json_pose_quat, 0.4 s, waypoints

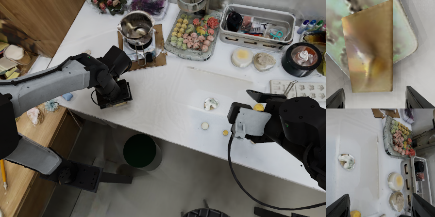R 263 -102 209, 60 54 -59, 74 -10 67, 62. L 272 293 35, 3 2 -100, 46 -89 0, 62. Camera 47 -5 742, 30 19 -94, 22 -97 -12
{"right": {"position": [0.263, -0.102, 0.209], "rotation": [0.054, 0.587, 0.670, 0.451], "gripper": 0.062}, "left": {"position": [0.272, 0.293, 0.035], "rotation": [0.006, -0.971, -0.238, -0.017], "gripper": 0.062}}

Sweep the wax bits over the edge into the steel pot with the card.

{"right": {"rotation": [0.054, 0.588, 0.670, 0.450]}, "left": {"position": [0.275, 0.292, 0.023], "rotation": [0.008, -0.972, -0.233, -0.021]}}
